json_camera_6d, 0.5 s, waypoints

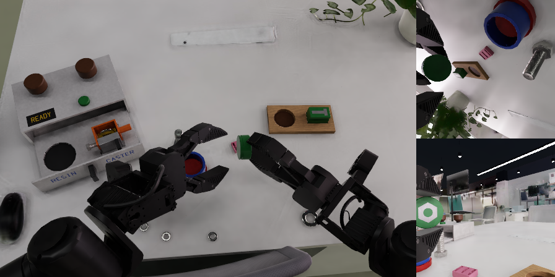R 90 15 723, -77 -57 29, 0 46 89, 49. L 27 25 700, 70 -25 67, -5 -95 -30, 70. Camera 767, 0 -47 -88
{"right": {"position": [0.090, 0.015, 0.723], "rotation": [0.637, -0.683, 0.359, -0.003, 0.463, 0.886], "gripper": 0.049}, "left": {"position": [0.027, 0.025, 0.700], "rotation": [-0.709, -0.179, 0.683, -0.051, -0.952, -0.302], "gripper": 0.070}}

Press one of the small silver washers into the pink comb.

{"right": {"position": [0.117, 0.002, 0.749], "rotation": [0.426, -0.894, 0.143, 0.292, 0.285, 0.913], "gripper": 0.007}, "left": {"position": [-0.017, 0.055, 0.697], "rotation": [-0.609, -0.567, 0.555, 0.217, -0.792, -0.571], "gripper": 0.061}}
